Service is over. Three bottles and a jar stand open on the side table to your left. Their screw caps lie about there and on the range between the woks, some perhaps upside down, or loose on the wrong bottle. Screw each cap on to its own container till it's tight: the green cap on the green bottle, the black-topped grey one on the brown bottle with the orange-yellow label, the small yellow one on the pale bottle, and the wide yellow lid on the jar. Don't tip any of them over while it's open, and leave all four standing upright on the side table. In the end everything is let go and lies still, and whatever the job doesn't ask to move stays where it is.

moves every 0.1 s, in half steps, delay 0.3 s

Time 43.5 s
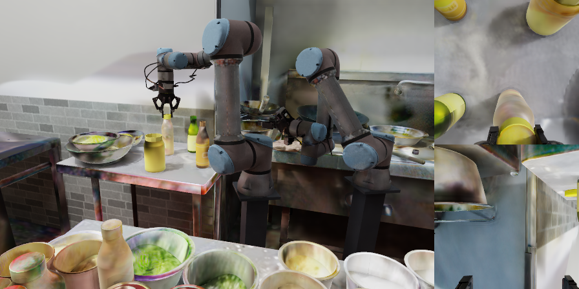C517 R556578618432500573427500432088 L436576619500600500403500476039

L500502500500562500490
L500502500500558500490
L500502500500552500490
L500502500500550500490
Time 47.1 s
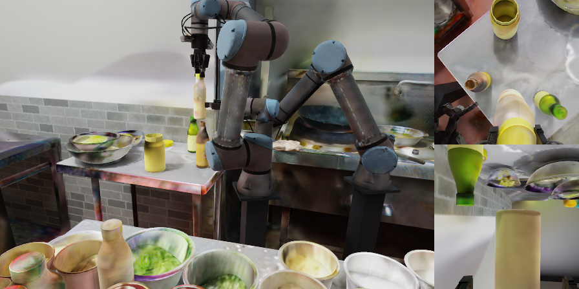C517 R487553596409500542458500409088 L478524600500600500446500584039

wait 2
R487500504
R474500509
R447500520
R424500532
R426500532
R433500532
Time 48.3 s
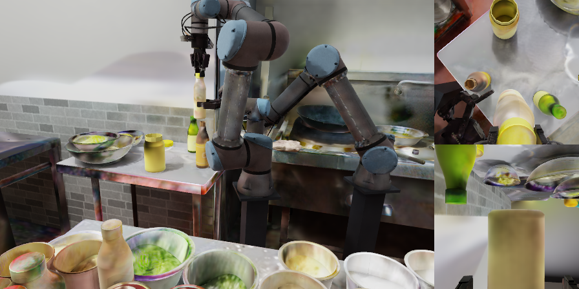C517 R477554600409500542458500409088 L478524600500600500446500584039

R497500504500500500460 L500500500500520500490
R500500502500500500460 L500500500500538500490
R500500500500500500460 L500502500500570500490
R502500500500500500460 L502502500500596500490
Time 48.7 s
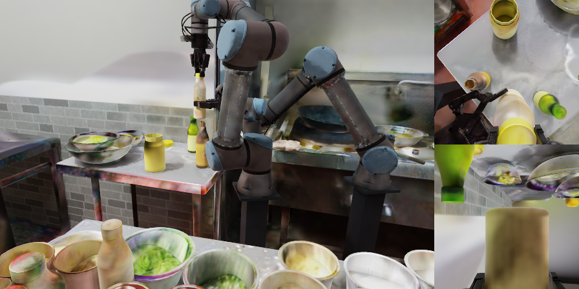C517 R474553601410500543457500410059 L478524600500600500447500585039

R502500500500500500460 L502504500500618500490
L502502500500632500490
L502502500500642500490
L502502500500646500490
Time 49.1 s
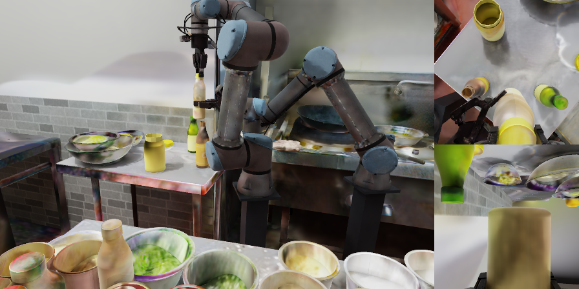C517 R474554601410501543457500410058 L478524600500600500475500597039

L500500500500612500490
L500500500500578500490
L500500500500544500490
L500500500500522500490
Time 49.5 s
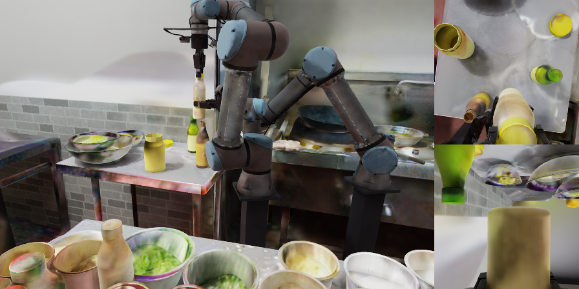C517 R474554601410501543457500410058 L478525600500600500525500597040

L500500500500510500490
hold
hold
hold
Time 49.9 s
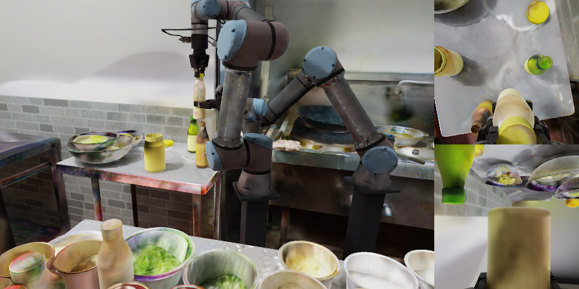C517 R474554601410501543457500410058 L478525600500600500548500587039

hold
R500498500500500500530
R500498500500500500530
R500498500500500500530
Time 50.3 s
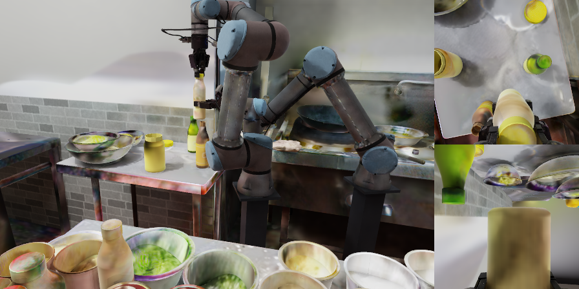C517 R474554601410501543457500410058 L478525600500600500550500586039

R500498500502500500530
R517498495502500500529 L487510502500490500490
R533508490500500498514 L475522505500482500490
R582512488500504498500 L451542511500442500490
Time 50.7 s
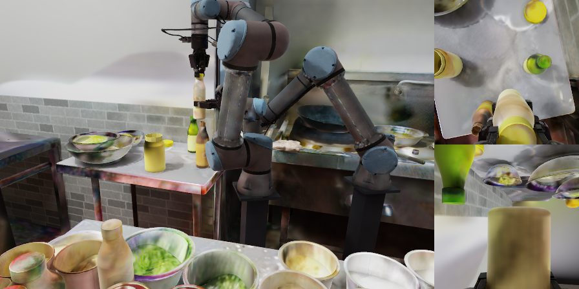C517 R474553601410500543457500410066 L478525600500600500550500586039

R625516486498506498500 L429560517500408500490
R671520493501512494500 L419570519500370500490
R702522501502514490500 L415574518500346500490
R720524511505518485500 L415574518500330500490
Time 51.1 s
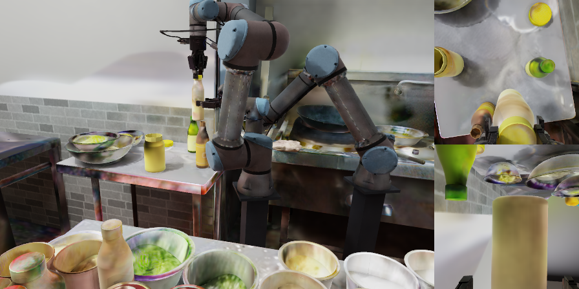C517 R480553600410500543457500410088 L474528601500600500539500592039

R731526519506522479500 L415574518500322500490
R733528526508524471500 L415574518500318500490
R737530531509526465500 L415574518500316500490
R738532535509528457500 L415576518500316500490
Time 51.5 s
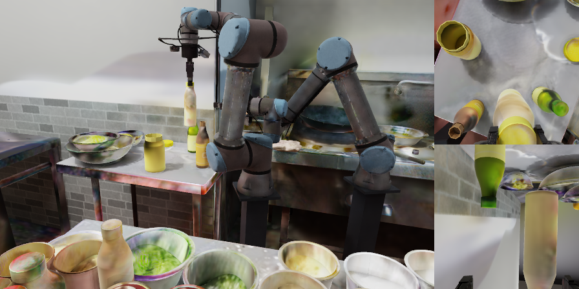C517 R504554600413502548452503413088 L464537603500600500475500597039

R737534539508530451500 L415576516500316500490
R737536541507532446467 L415578516500314500490
R738538543505532442467 L417578516500314500490
R738538545502534439467 L417580516500316500490
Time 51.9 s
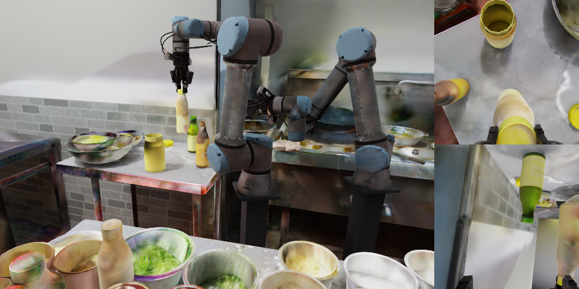C517 R529556604418511557445513418088 L455544605500600500421500561039

R737540547498536438490 L417582518500316500490
R737540547494538438475 L417590518500334500490
R737542547492540439490 L417596518500354500490
R737542547487544440500 L436596512500396500490
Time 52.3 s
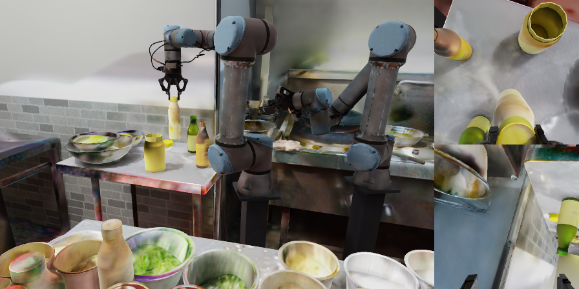C517 R557559609431526568439529426072 L445554607500600500401500489039

R739542547483546442500 L458596508500432500490
R739542547476548444500 L475582503500462500490
R739540547472550447500 L487568502500480500490
R737538547467552451500 L494552501500490500490
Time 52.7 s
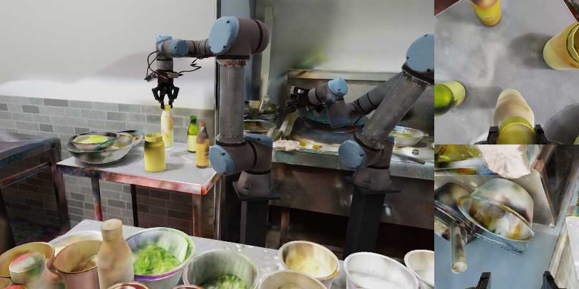C517 R586562616452543577436543436055 L436565609500600500425500434039

R737534549464554454500 L498540502
R735532549461554460500 L498528502
R735532549458554463500 L500518500
R735532547455550471500 L500510500500498500523
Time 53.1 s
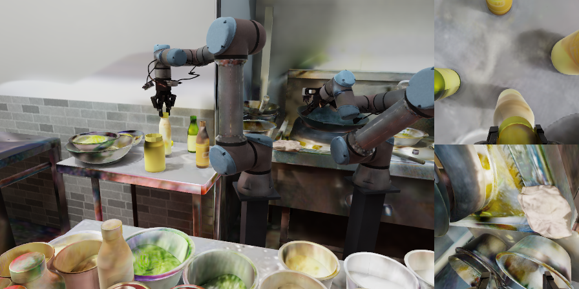C517 R614566622480558579435552445055 L434573609500600500433500426039

R735532547452548474500 L500506500500498500523
R735534547451542480500 L500492500500498500523
R733536548450538486500 L500480500500498500523
R733538548449532492500 L500458500500498500522
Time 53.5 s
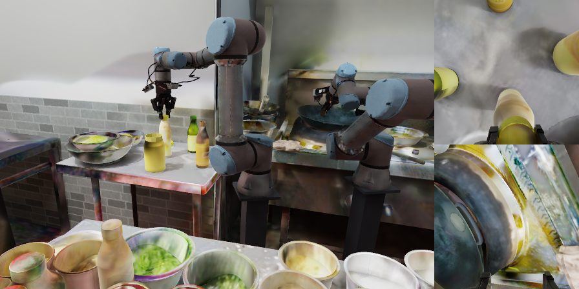C517 R642569629507571570432554451055 L434576610500600500433500426039

R733538550450526496500 L500438502500498500507
R733542550451518500500 L500436502
R733544550452514505500 L500440502
R731546550453506509500 L500456500
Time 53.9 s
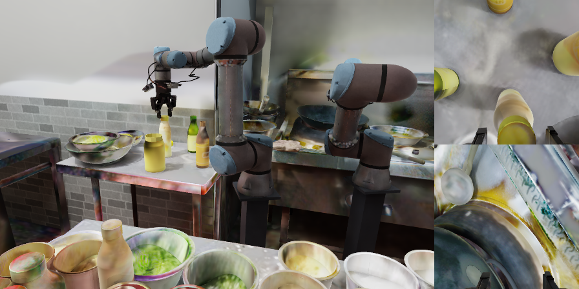C517 R670573635523582552428550452055 L434574609500600500433500425062

R729548549455502513500 L500472500
R729552549456496516500 L500482500
R727556549457492520500 L500488500
R727560549461488523500 L500492500
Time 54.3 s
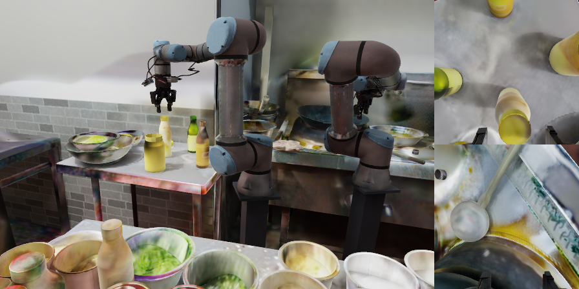C517 R698577642525591533424540448055 L434568610500600500434500425061

R725564549463486523500 L500494500
R723570548467486524500 L500494500
R721576550471486525500
R719586549475488522500
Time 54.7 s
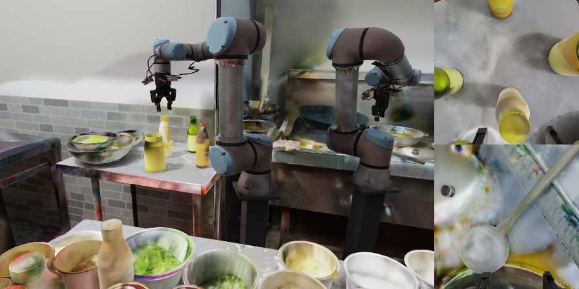C517 R725582649518597517424525440055 L434567610500600500434500425061

R715594549480490520500
R707610547484494517500
R697624543489496516500
R666636535491498513500
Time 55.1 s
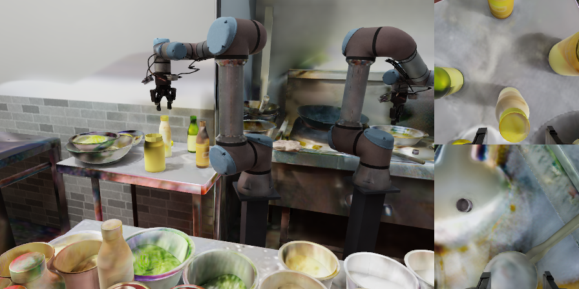C517 R752589655508599506426510434055 L434566610500600500434500425061

R637644529494500509500
R592628518495500505500
R559608512
R532576504
